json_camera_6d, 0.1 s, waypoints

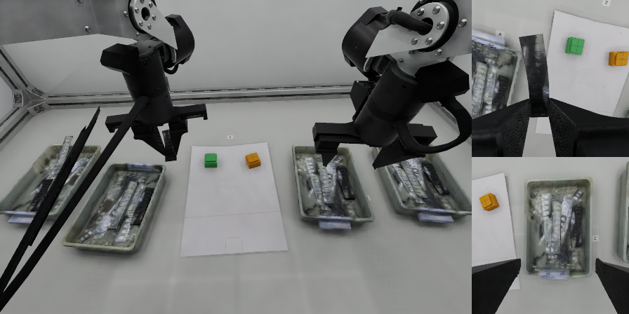R 204 9 408, 4 55 83, 100 4 -7, 87. L -131 -13 454, 2 69 73, 98 -16 12, 21. Camera 456, -3 -68 -73
{"right": {"position": [0.204, 0.009, 0.408], "rotation": [0.074, -0.835, 0.546, 0.997, 0.041, -0.072], "gripper": 0.087}, "left": {"position": [-0.131, -0.013, 0.454], "rotation": [-0.195, -0.710, 0.677, 0.981, -0.158, 0.117], "gripper": 0.021}}

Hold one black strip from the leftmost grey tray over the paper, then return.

{"right": {"position": [0.205, 0.009, 0.407], "rotation": [0.076, -0.835, 0.544, 0.996, 0.042, -0.075], "gripper": 0.088}, "left": {"position": [-0.085, -0.024, 0.439], "rotation": [0.008, -0.739, 0.674, 0.999, -0.016, -0.029], "gripper": 0.011}}
